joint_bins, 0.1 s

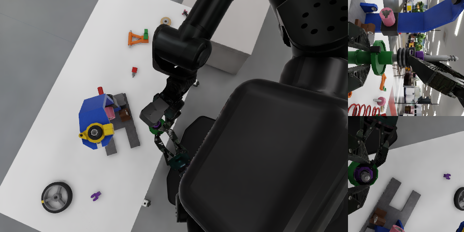R joints -60 -59 87 -140 -73 56 -20, 260 -59 197, 19 44 -88, 94 -33 4, 37. L joints 5 17 -64 -53 -2 -57 31, 248 -51 111, 82 -58 1, -58 -82 1, 25. Camera 161 16 958, 7 -16 -98, -93 -38 0

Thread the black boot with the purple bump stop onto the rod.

128 128 128 128 128 128 129 134 128 128 128 128 128 128 128 0
